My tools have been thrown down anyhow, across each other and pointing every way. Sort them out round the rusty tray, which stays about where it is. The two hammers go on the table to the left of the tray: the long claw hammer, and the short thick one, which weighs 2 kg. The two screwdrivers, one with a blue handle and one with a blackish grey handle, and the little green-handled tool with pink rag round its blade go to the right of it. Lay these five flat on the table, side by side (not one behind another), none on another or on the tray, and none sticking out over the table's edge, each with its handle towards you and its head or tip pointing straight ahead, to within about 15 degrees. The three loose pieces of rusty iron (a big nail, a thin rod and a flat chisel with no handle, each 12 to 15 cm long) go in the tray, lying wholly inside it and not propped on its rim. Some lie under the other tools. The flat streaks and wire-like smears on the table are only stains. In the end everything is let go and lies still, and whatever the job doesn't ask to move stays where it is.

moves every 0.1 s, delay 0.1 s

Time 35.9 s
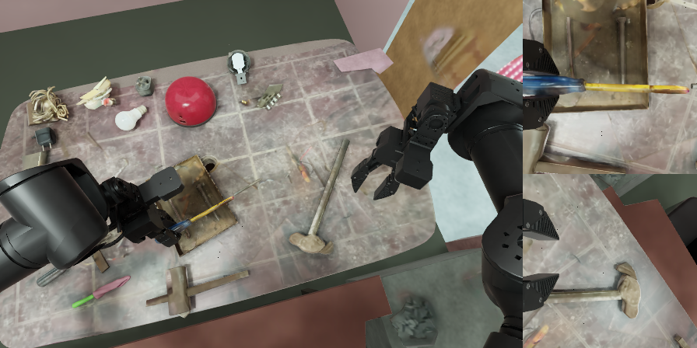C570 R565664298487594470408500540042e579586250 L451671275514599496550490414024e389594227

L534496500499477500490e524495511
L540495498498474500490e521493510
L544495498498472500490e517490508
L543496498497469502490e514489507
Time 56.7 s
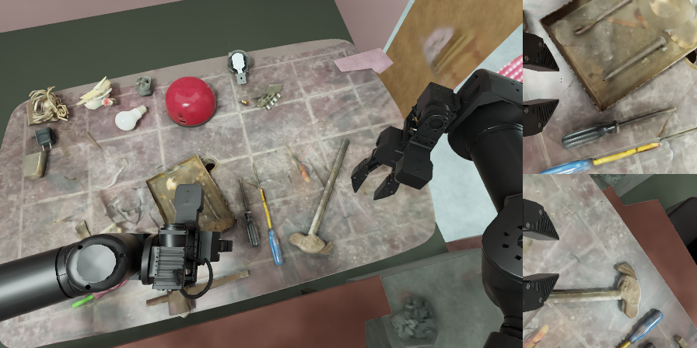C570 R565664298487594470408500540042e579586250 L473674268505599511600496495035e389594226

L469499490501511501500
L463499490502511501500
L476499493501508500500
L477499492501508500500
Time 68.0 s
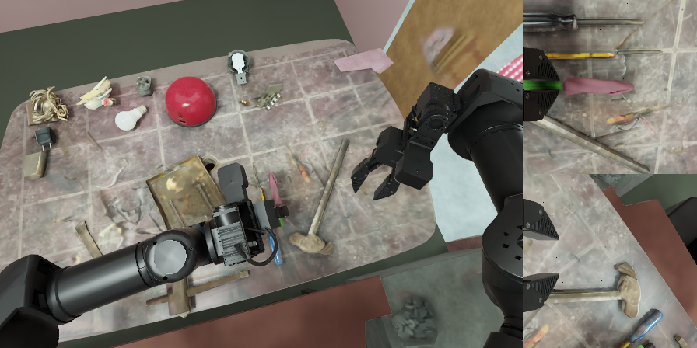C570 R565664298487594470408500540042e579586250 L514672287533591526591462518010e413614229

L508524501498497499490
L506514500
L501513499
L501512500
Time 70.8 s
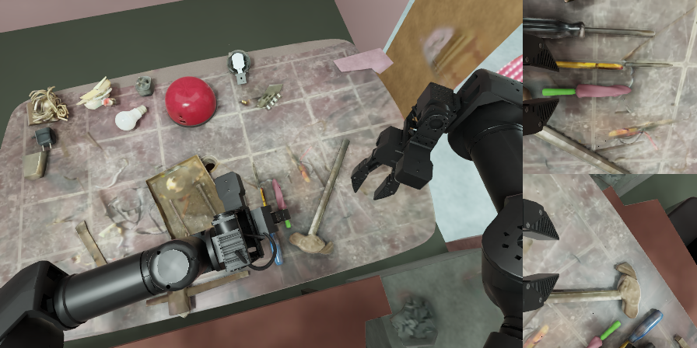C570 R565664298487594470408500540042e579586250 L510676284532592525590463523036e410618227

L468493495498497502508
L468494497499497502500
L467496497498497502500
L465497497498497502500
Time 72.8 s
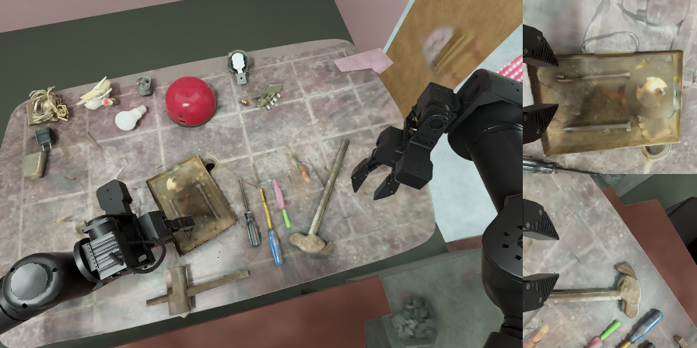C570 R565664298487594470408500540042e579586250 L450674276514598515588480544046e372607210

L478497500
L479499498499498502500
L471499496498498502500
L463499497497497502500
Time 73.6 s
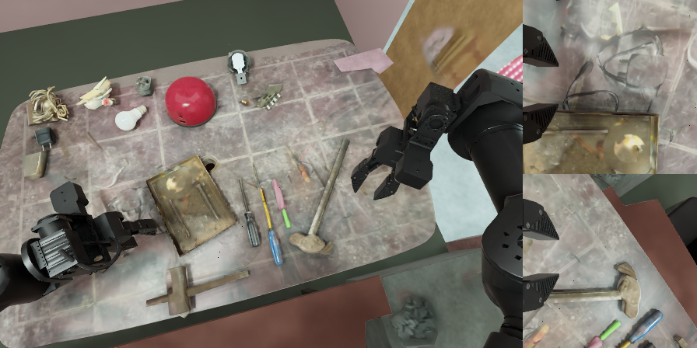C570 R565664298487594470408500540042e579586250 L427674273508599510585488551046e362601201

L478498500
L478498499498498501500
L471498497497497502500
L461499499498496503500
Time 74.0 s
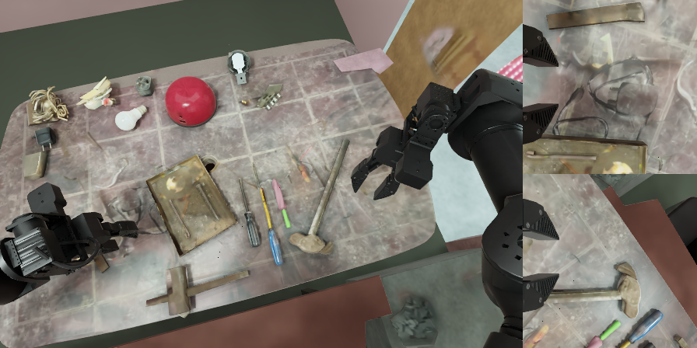C570 R565664298487594470408500540042e579586250 L416674272506600507584492554046e359599197

L478499500
L478499499499498501500
L471499497498498501500e495491492
L463499497497496502500e494490491
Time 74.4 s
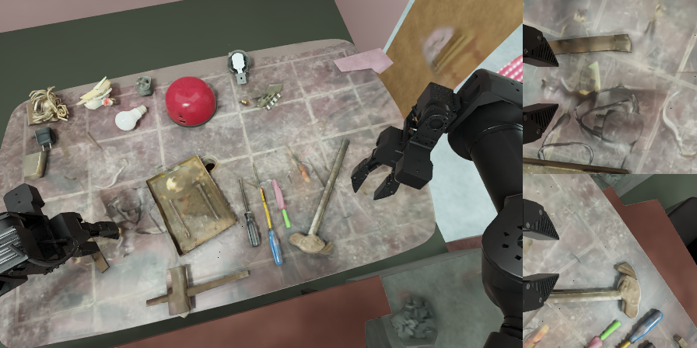C570 R565664298487594470408500540042e579586250 L405674271503600504582495557046e357597193

L477499499498498502500
L484506500
L485511499499499500500
L484512498
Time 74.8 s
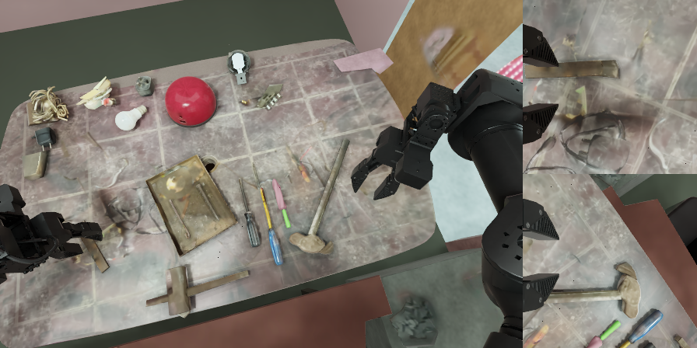C570 R565664298487594470408500540042e579586250 L395676270501600502581498559046e355595191

L488511499499499501500
L490508499
L495508499
L498508500
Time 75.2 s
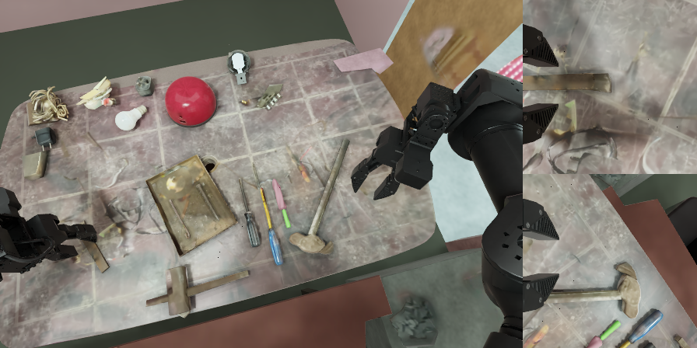C570 R565664298487594470408500540042e579586250 L390680270500600501580500560046e355596190

L500508499
L500507500
L500507500
L500507500
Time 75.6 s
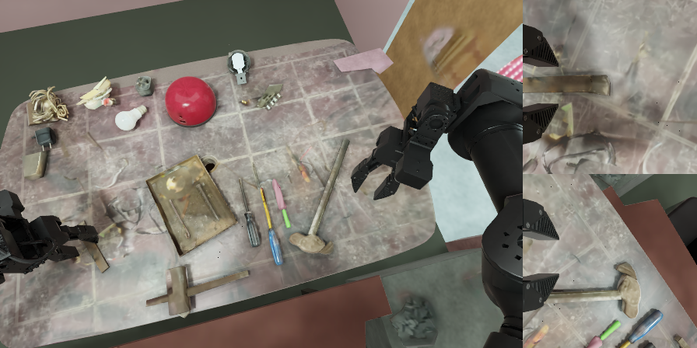C570 R565664298487594470408500540042e579586250 L389683269500600501580500560046e355597190

L501504500
hold
hold
hold
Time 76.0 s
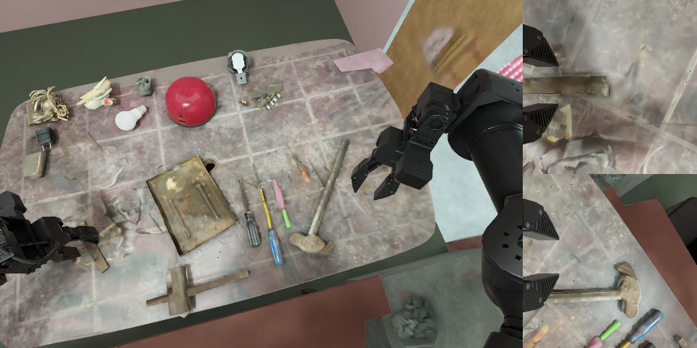C570 R565664298487594470408500540042e579586250 L389684269500600501580500560046e355598190

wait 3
L500507501
L500514500
L500515498
L500511498
L500505500499499500492
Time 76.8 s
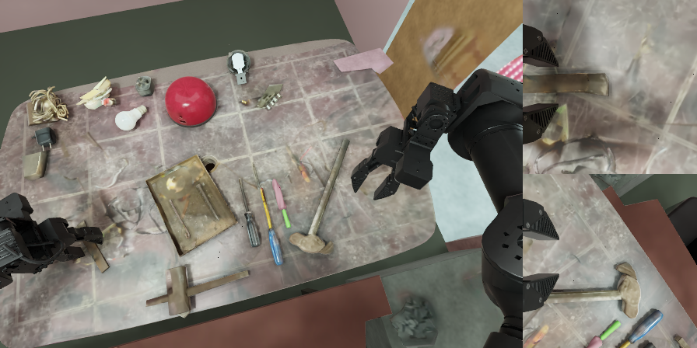C570 R565664298487594470408500540042e579586250 L390689269500600501580499560046e356599191

L500503500499499500492
L499501500500499500460
L499501499500500500460
L499500499500500500470
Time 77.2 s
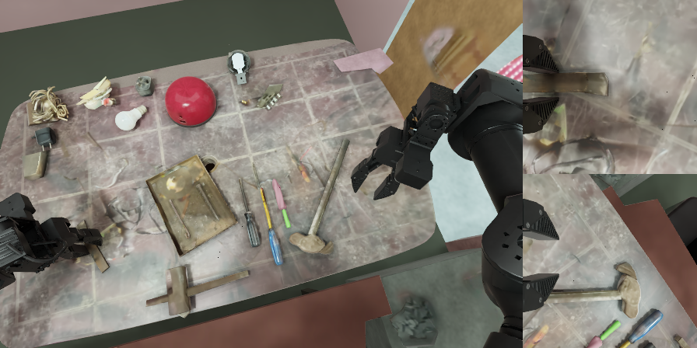C570 R565664298487594470408500540042e579586250 L390690270500600500580500560029e356599192

L500500499500500500474
L500500499500500500474
L500500499500500500474
L499490500
L500480500
L500467503
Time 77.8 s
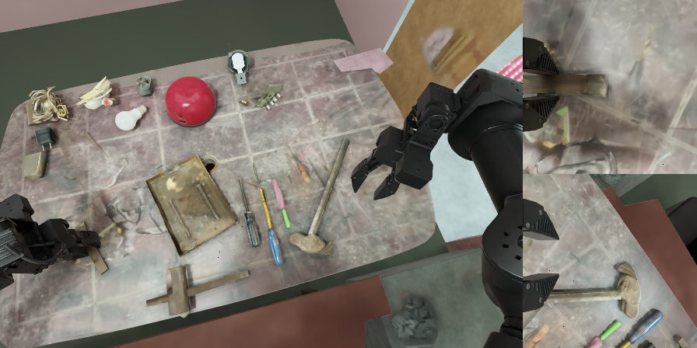C570 R565664298487594470408500540042e579586250 L389688268500600499580500561027e356598191

L501460504
L500465505
L501472504
L501484502
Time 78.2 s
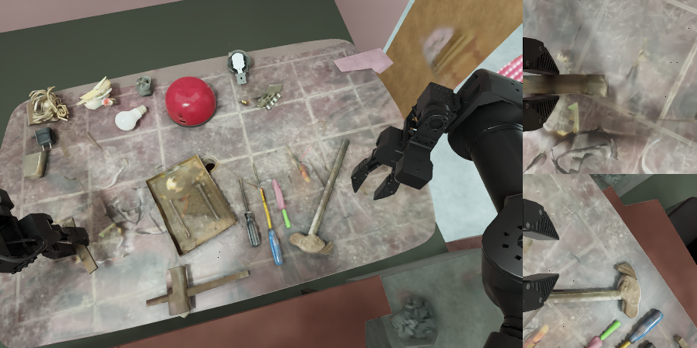C570 R565664298487594470408500540042e579586250 L389675269500600499580500561027e355595189

L501492503
L500497502
L500497502
L500498502
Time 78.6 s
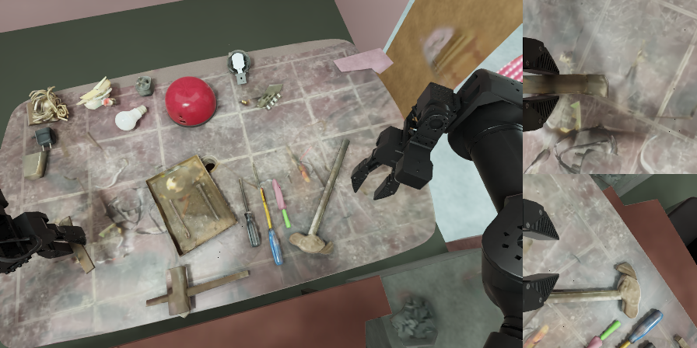C570 R565664298487594470408500540042e579586250 L389673269500600500580500560027e354594189

hold
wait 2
L509500503
L518500507
L528500510500502500490
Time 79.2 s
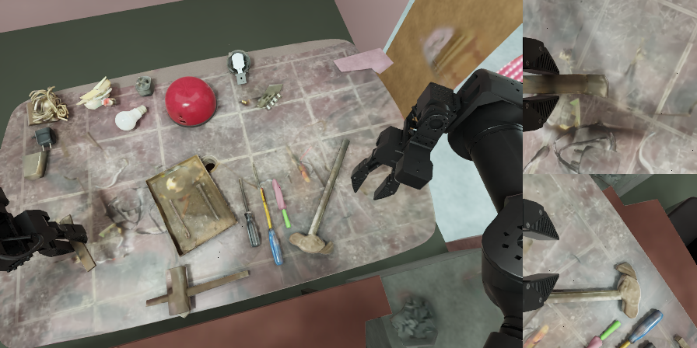C570 R565664298487594470408500540042e579586250 L391672270500600500580500561027e355594191

L532501512
L528501510
L528501509499502500490
L531501510
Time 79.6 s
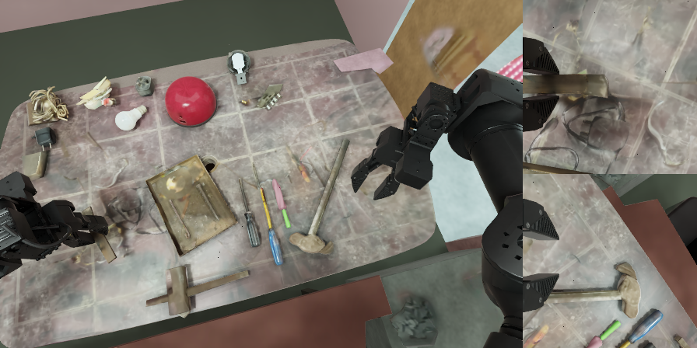C570 R565664298487594470408500540042e579586250 L403672275500600500581500559027e359595199

L534501512500502500490
L532502512
L532502512
L532502512500501500490
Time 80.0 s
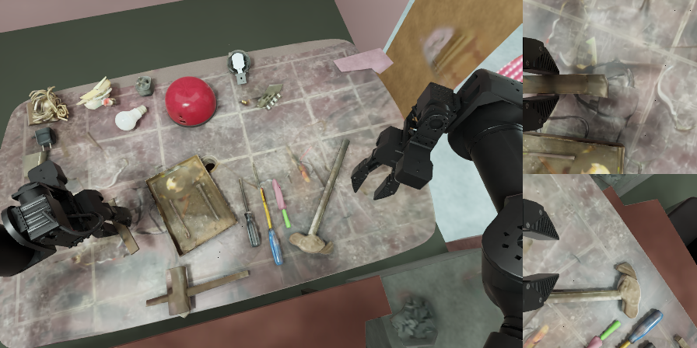C570 R565664298487594470408500540042e579586250 L417672280500600500582500557027e366596208

L532502512500502500490
L532502512e522498521
L531502512499501500490e522498521
L530501513500502500490
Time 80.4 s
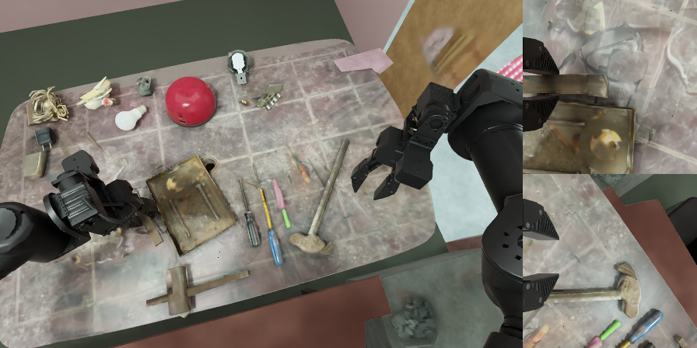C570 R565664298487594470408500540042e579586250 L431672285500600500584500555027e375597216

L530501513
L531501513500501500490
L531505513
L531508513500501501490
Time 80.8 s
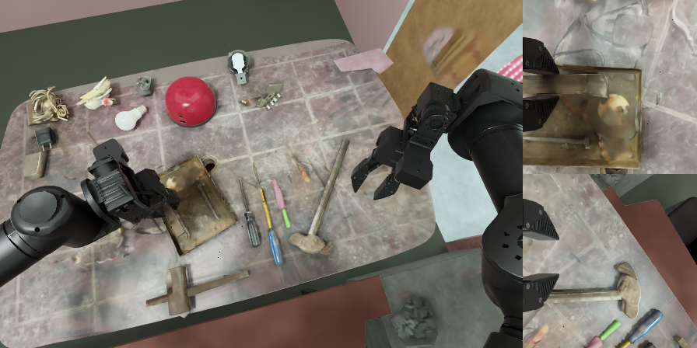C570 R565664298487594470408500540042e579586250 L445672291500600500585499553027e385597224

L526509510
L515517505
L505523503500500500490
L502525500
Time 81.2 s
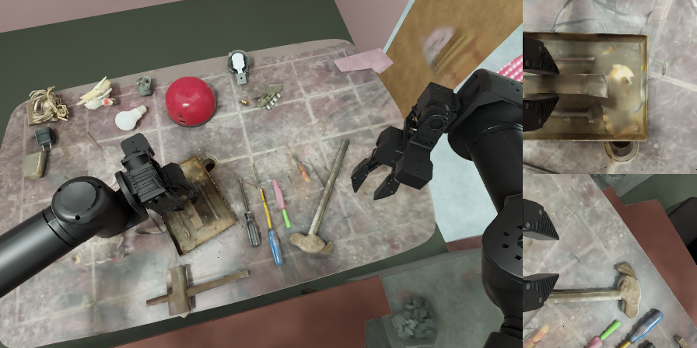C570 R565664298487594470408500540042e579586250 L454676295500600501586499552027e394599228

L501515499
L500512499
L500512500
L500513498
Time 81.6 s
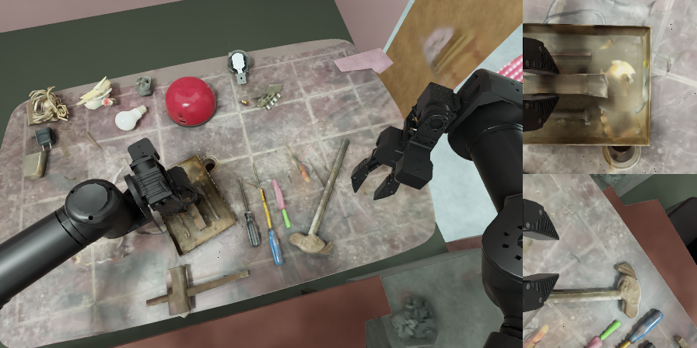C570 R565664298487594470408500540042e579586250 L454682295500600501586499552027e396601229

L500511498
L499510499
L500510499
L500510499
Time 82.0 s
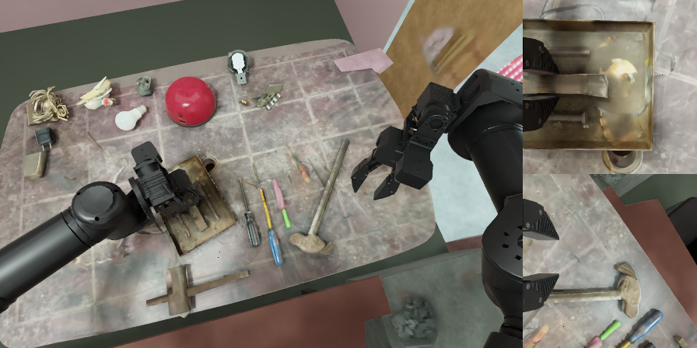C570 R565664298487594470408500540042e579586250 L454686295500600501586499552027e397603229

L500509498
L499506499499500500514
L499504499499500500514e501506499
L500502499500500500512e501506499
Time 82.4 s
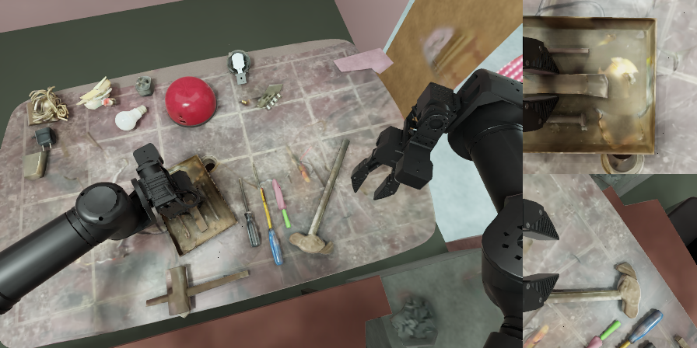C570 R565664298487594470408500540042e579586250 L454688295500600500586500552031e397604228

L501503498500500500506
L499502498
L499502498
L499502499
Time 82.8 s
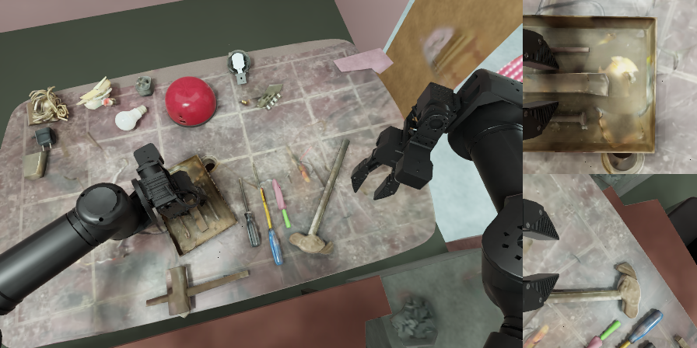C570 R565664298487594470408500540042e579586250 L454688295500600501586499552040e397605228

L499502499
hold
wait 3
L500490500
L500479500
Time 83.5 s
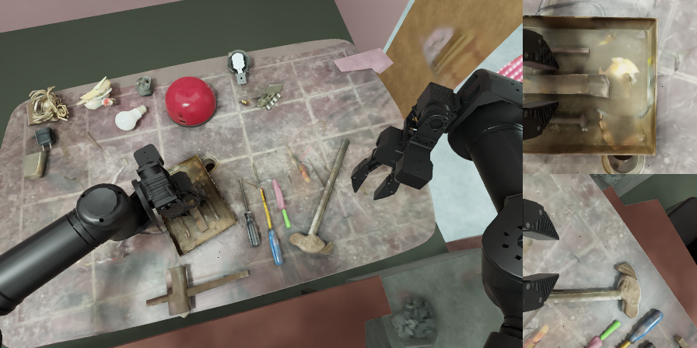C570 R565664298487594470408500540042e579586250 L454688295500600500586500552040e397604228

L501464498501502499519
L501455494501504499519
L501469483501510500534
L501486472501515500525
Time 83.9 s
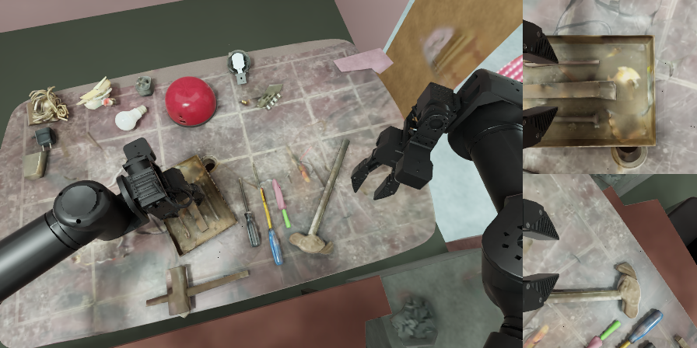C570 R565664298487594470408500540042e579586250 L454675291500600500588500547057e392600227

L499497474500512500516
L498498474500512500525
L498498468500515500521
L499499474500512500515
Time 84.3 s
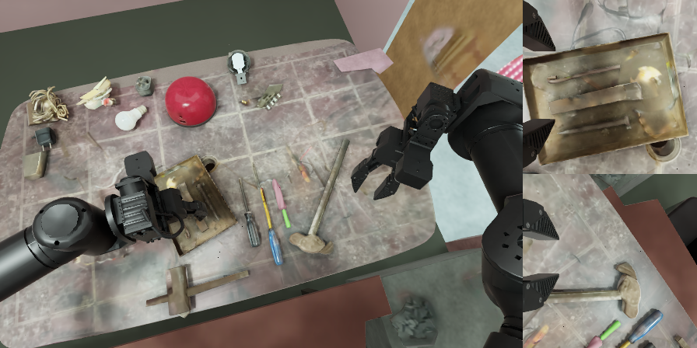C570 R565664298487594470408500540042e579586250 L453674280500600500595501530086e385598224

L500499474500513499511e487488494
L499499469501515499506e485485492
L497499474501512501500
L499500473500513501500
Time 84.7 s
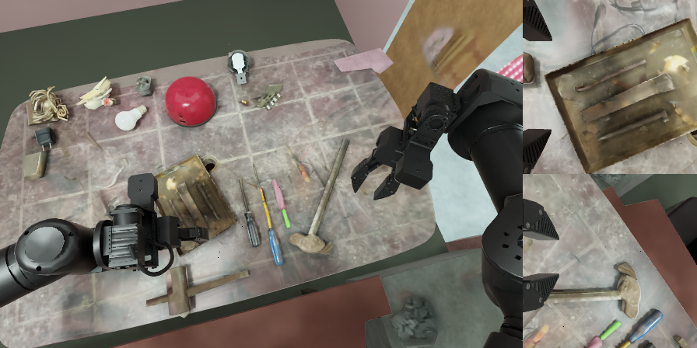C570 R565664298487594470408500540042e579586250 L452674268500600500599500511100e379595220

L499499468500515500500
L498499474500512499500
L499499473500512500500e492486495
L498500469500514500500e492484495
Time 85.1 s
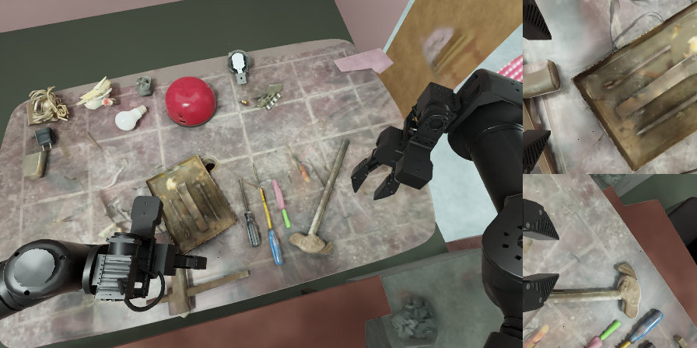C570 R565664298487594470408500540042e579586250 L452674256500600500600500493102e374594217

L497499474500513500500
L498502479500510500500
L499503481501509500500
L499504481500508500500
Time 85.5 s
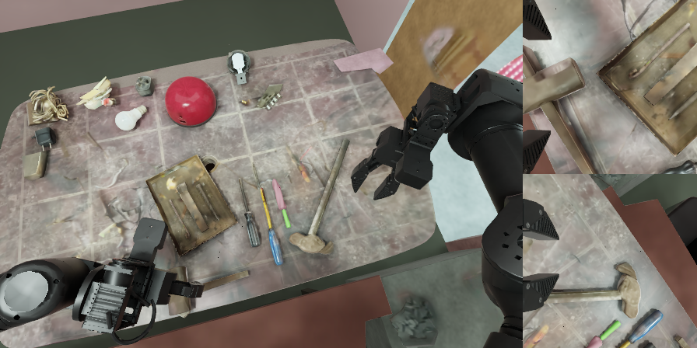C570 R565664298487594470408500540042e579586250 L451675246500600500597500476102e372591215

L500504484499507500500e499492500
L500503489500505500500e500489501
L499503496501503501500
L500506497
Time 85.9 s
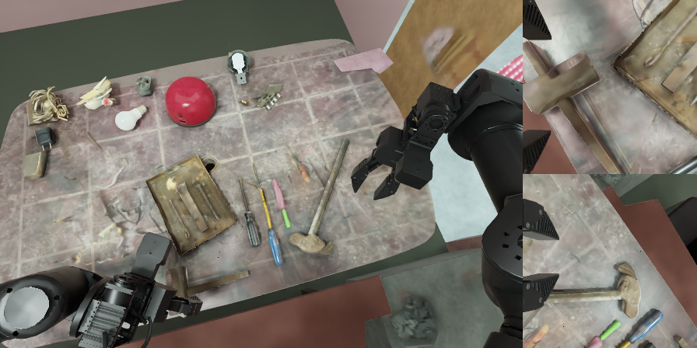C570 R565664298487594470408500540042e579586250 L451676241500600500595500468102e371589214

L501507498500501500500
L501507496
L501506497499502499500
L501506497
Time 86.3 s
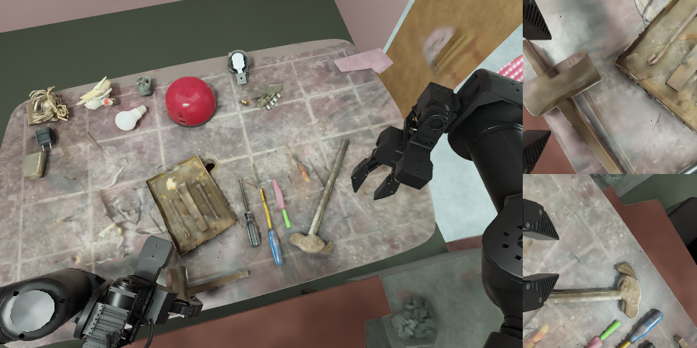C570 R565664298487594470408500540042e579586250 L451679240500600500594500467102e371590214

L500504499
Le501496501
Le501495502
hold
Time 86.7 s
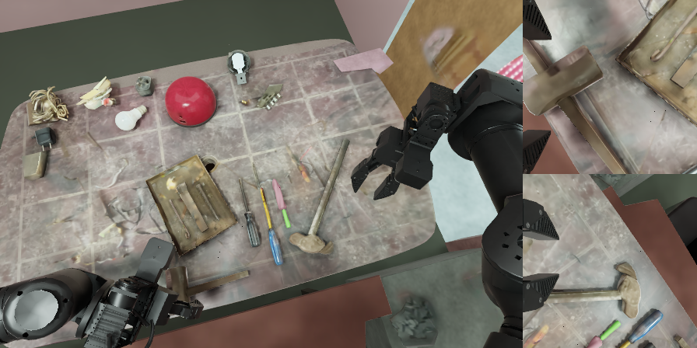C570 R565664298487594470408500540042e579586250 L451681239500600499594500466102e371590215

hold
hold
L501509501
L501520501
L499525499
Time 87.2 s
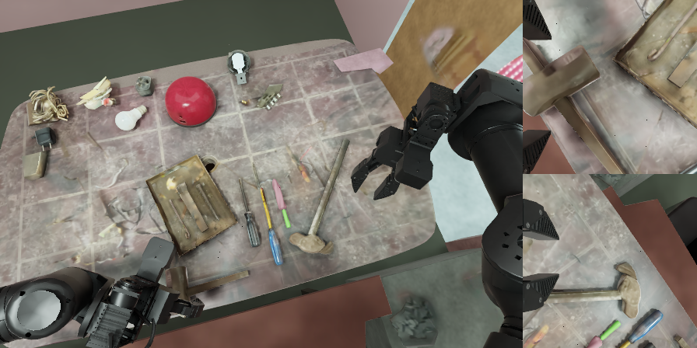C570 R565664298487594470408500540042e579586250 L451683240500600501594500466102e372590215

L499523498
L500516499
L500510498
L500505499500500500460
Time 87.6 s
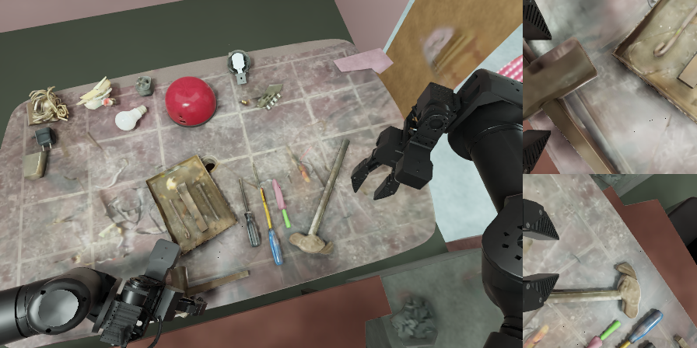C570 R565664298487594470408500540042e579586250 L451690240500600500594500466102e373594216

L499503499500500500460
L500501499500500500460
L500501499500500500460
L499499500500500500460
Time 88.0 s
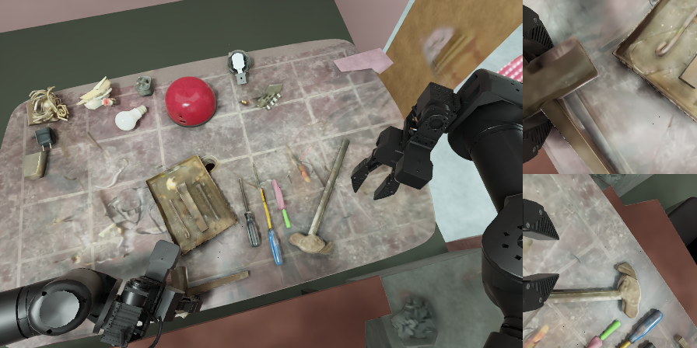C570 R565664298487594470408500540042e579586250 L451691239500600500594500466075e373595215

L499499500500500501460
L499499500500500501460
L499497500
L499494500
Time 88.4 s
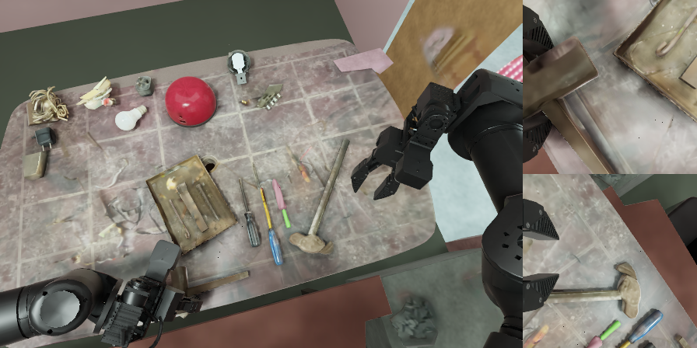C570 R565664298487594470408500540042e579586250 L451691239500600500594500466074e373595215

L500490501
L500485502
L502479504
L503474506
